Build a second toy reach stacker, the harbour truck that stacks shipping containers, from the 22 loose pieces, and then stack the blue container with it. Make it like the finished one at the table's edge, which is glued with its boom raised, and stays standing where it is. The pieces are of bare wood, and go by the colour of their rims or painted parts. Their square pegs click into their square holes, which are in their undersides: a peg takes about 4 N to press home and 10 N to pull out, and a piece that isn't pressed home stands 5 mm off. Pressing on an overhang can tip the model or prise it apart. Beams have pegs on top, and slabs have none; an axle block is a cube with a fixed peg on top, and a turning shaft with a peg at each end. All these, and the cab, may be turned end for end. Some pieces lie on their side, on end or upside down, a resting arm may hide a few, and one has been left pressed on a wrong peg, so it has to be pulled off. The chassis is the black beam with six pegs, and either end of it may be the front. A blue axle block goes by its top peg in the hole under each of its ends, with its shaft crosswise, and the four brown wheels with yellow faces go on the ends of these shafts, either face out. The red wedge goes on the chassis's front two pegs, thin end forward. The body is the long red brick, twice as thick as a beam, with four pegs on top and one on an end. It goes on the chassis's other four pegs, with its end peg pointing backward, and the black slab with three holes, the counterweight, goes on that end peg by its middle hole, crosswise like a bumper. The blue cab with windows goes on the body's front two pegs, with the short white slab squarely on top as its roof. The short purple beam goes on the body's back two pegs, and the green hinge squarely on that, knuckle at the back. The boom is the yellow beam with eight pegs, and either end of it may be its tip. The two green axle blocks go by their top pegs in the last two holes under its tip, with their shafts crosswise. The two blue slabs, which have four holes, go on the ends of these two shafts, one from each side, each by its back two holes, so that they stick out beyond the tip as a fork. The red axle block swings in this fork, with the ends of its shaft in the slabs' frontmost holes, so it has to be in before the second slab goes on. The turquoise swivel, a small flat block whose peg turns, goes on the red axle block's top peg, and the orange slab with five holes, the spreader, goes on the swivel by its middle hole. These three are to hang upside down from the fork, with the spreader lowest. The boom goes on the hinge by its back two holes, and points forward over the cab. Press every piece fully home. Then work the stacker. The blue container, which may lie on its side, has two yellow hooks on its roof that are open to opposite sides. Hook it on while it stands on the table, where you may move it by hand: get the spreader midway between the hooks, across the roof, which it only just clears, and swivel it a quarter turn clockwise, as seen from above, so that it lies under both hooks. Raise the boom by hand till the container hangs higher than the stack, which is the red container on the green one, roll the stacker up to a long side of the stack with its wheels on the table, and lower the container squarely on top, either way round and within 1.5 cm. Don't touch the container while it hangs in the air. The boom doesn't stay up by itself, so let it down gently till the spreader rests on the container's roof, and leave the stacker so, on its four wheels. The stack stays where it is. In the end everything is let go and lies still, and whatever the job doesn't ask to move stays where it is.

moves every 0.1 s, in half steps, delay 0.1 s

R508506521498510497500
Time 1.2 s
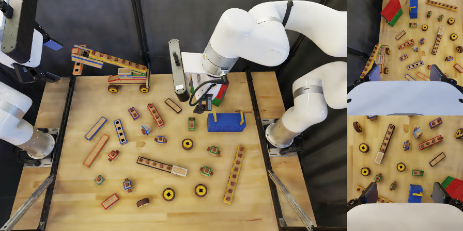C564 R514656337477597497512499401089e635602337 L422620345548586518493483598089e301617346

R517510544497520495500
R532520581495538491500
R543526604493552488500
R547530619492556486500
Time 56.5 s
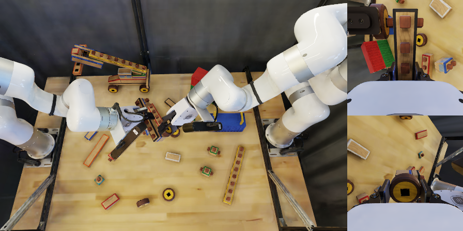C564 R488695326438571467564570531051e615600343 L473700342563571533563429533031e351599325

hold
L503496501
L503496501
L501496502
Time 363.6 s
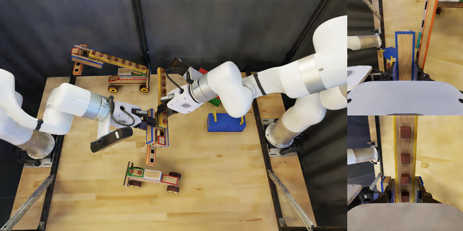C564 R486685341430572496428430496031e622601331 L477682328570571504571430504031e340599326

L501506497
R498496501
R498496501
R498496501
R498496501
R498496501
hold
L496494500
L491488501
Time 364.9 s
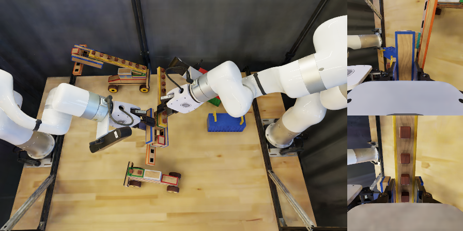C564 R486684341430571496429430496031e622601331 L476681327570571504571430505031e339599326

L505506501
L507510500
L504506500
hold
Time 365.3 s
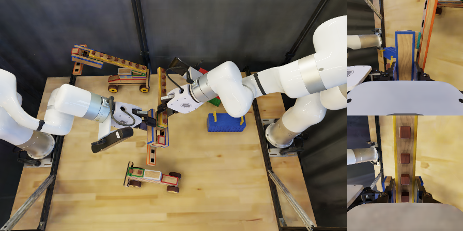C564 R486684341430572496428430496031e622601331 L478682328570571504571429505031e341599325

hold
hold
L504510500
L510518501500502500490
L512520500
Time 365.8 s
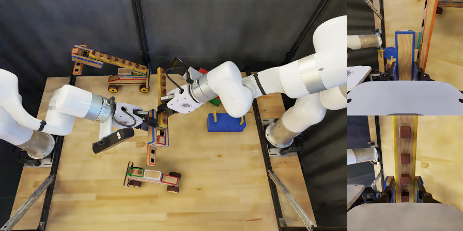C564 R486685341431572496428430496031e622601331 L478683327571571504570429504031e342599325

R497496502 L510520501
R496492500 L507516500
R496490500 L504512500
R493486500 L502508499
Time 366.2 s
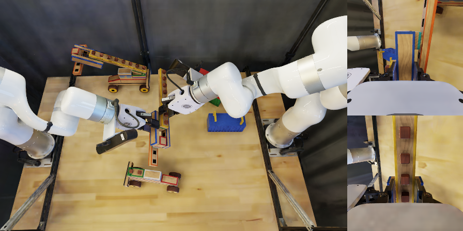C564 R487687341432573496427431496031e621601332 L480686327571571503570429504031e346598326

R493486500 L502508499
R491484501 L500506500
R491484501 L500506500
R491482501 L501504502
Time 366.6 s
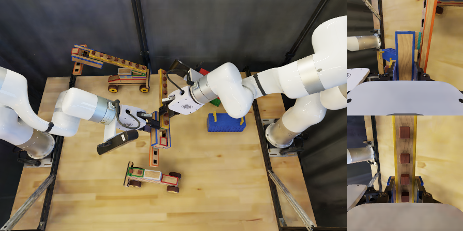C564 R488687341432573496427432496031e621601332 L480687327571571503570429504031e347598326

R491482501 L500504500
R491482501
R491482501
R491482501
R491482501
R491482501 L498504501501498497490
R491482501 L498504501501498495490
R491482501 L499504498
R490482499 L499504498
R490482499
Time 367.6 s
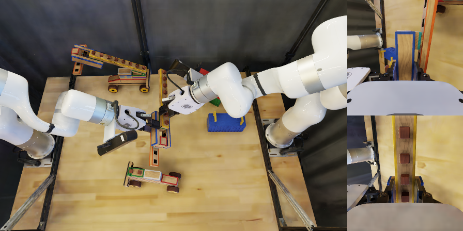C564 R488687341432573496427432496031e621601332 L481687328573569505569427504031e347599324

R491482501
R491482501
R491482501
R491482501
R491482501
R491482501
R491482501
R491482501 L496492500
R491482501 L491482501499502503490
R494486501 L492482502
R498492504 L495484508
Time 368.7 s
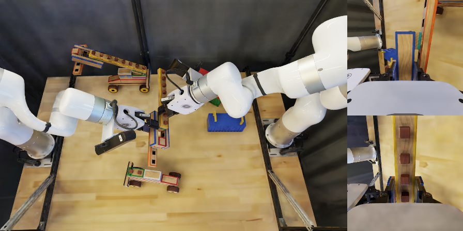C564 R487685341431572496428431496031e621601331 L479685327572570504570428503031e345598325

R499496503 L498492504
L499496503
hold
hold
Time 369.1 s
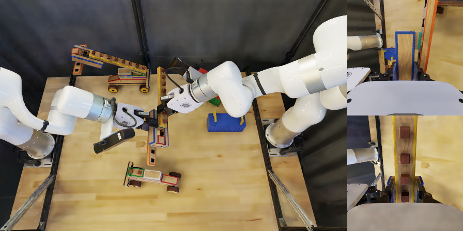C564 R486684341430571496429430496031e622601331 L479684328572570504570428504031e343599326

hold
hold
L500496500
hold
L500498500
L500498500
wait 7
L502502499500500500514
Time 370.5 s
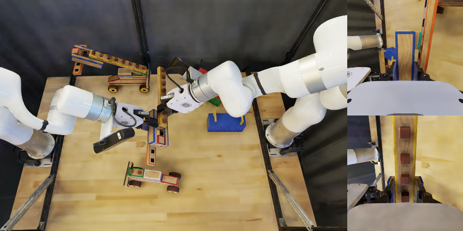C564 R486684341430571496429430496031e622601331 L479683328572570504570428504031e343599326

L503506498502500499514
L503506498502500499510
L500506493
L493494497
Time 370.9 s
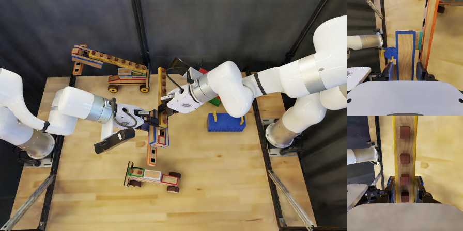C564 R486684341430572496428430496031e622601331 L479684328572569504569428504043e343599325

L486486499
L464468498499500503500
L442458497500500507500
R503500482508492493490 L418458500499500517500
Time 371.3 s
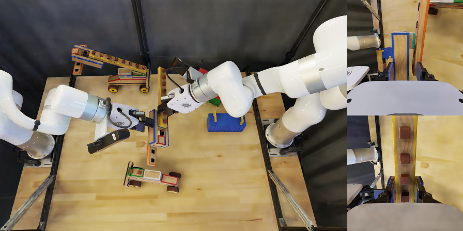C564 R486684341430572496429430496031e622601331 L473681327569572504572431503043e335600326

R509502464518482487490 L397470499497500530500
R518496424531462477490 L391472497496498537500
R526496399541446467490 L388478495497500541500
R523488386541438467490 L388478492498500540500
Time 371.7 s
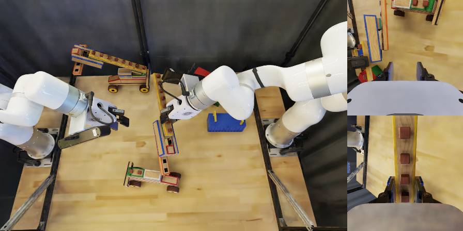C564 R490686331444583496422446469031e623602327 L449679326546589503589454505043e316605330

R523490382535434465490 L389482494497500541500
R522492380530430464490 L393484492497502541500
R522494380524428462490 L395486495497500541500
R520512386515428463490 L425488496499500529500
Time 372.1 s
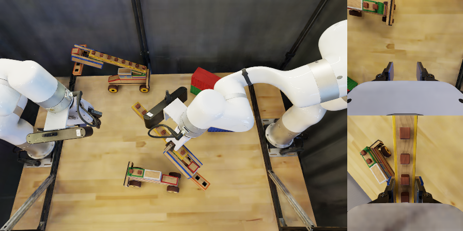C564 R497686308472596500441483421031e616601329 L423678325512599501599488505043e309609333

R518530389508428463490 L454492497500500519500
R515556416502444468490 L476498498501500509500
R510570438497460476490
R508574474499480487490
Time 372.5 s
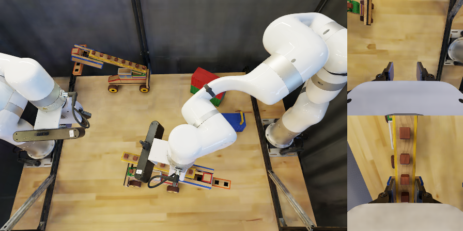C564 R501694289496600501481500402031e593604343 L414676324500600500600500506043e308609334

R501568490497496495490
R505548504
R505528501
R501510502
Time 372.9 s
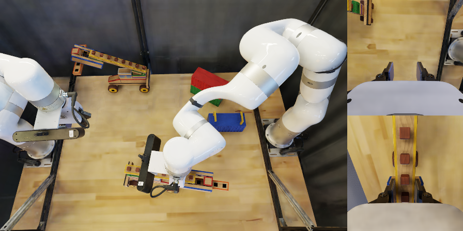C564 R502706287500600500487500401031e584607346 L414676324500600501600500506043e308609334

R503504501
hold
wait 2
L516504488499518498500
L532510476500536496500
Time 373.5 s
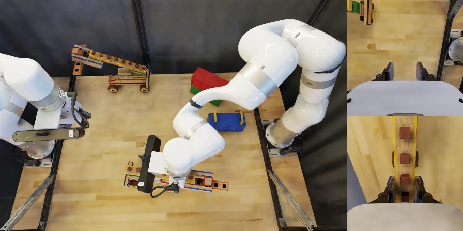C564 R502707287500600500487500401031e584607346 L415676324501600501600499502043e309609334

R500502500 L555522460502562492500
L575530446503586489500
L579538441506592490500
L582538442507592489500
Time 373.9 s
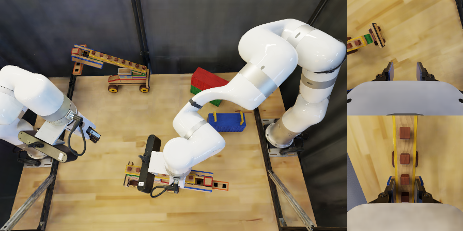C564 R502707287500600500487500401031e584607346 L429680314510599500586491449043e319605338

L582538442512592488500
L582538442513590487500
L582540442516588488500
L580540448518584487500
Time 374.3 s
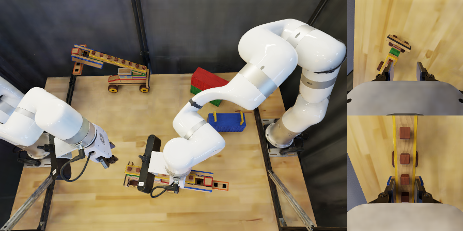C564 R502707287500600500487500401031e584607346 L445686302520598497535490407043e333600339

L562548463514558492500
L543556479510532497500
L523548491504516500500
L507534500
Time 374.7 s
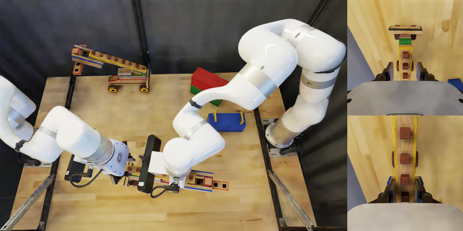C564 R502707287500600500487500401031e583608346 L460696292527596496487500401043e348599332

L502516503
L499506503
hold
hold
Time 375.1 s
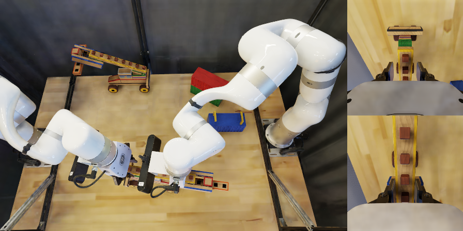C564 R502707287500600500487500401031e583608346 L460699292526596497486500401043e351599330

L504512502
L507524503
L504532502
L505532501
L503524501
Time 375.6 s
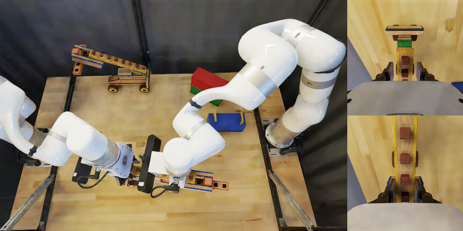C564 R502707287500600500487500401031e583608346 L462703292526596496486500401043e353599329

L501516502
L501508502503500501476
L501504502503500501476
L500500500500500500483
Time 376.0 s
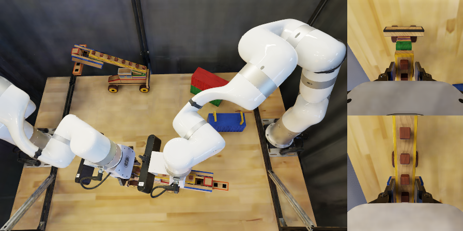C564 R502707287500600500487500401031e583608346 L462706293526597497487501401034e355599327

L500500500500500500488
L500500500500500500488
L500500500500500500488
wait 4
R500504500 L500504500
R500508500498498501490 L499508498497498499490
R500510500 L499510498
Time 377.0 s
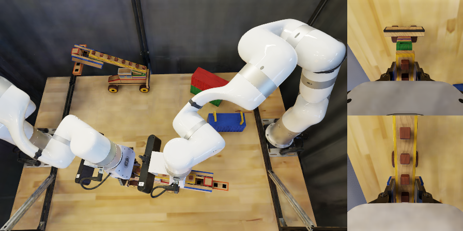C564 R502707287500600500487500401031e583608346 L462706292526597497487501401031e355599327

R500508500 L501508502
R500508500 L499508503
R500508500 L499508503
R500504500 L498506501
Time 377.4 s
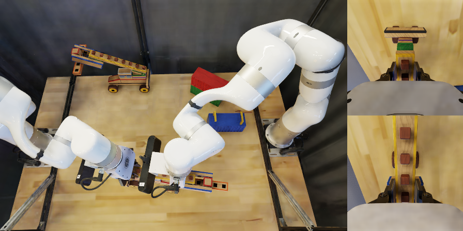C564 R502709287500600499487499401031e583608346 L462708292526596496487500401031e356599327

hold
hold
hold
R500506500 L499508503
R500510500 L498514501501500502490
